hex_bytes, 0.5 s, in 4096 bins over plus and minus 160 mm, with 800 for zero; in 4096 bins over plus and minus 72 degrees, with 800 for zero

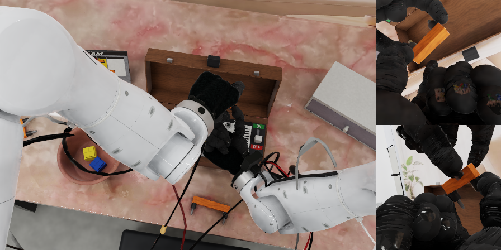R 73 762 350, 8 -41 91, 87 -41 -27, 49, tips 1 -114 203, 0 -179 202, 8 -122 129, 21 -120 123, 31 -118 111. L 83 735 355, 44 89 10, 19 -20 96, 32, tips -10 120 189, -10 168 192, -1 122 126, 9 123 120, 18 125 101. Camera 957, 0 93 38, 100 0 0

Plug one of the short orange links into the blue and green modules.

8008008008008008008FC8008008008008008008008008008008008008008008007FF8048858007FA804FFF8808897BC84377F7BC800800800800800800800800800
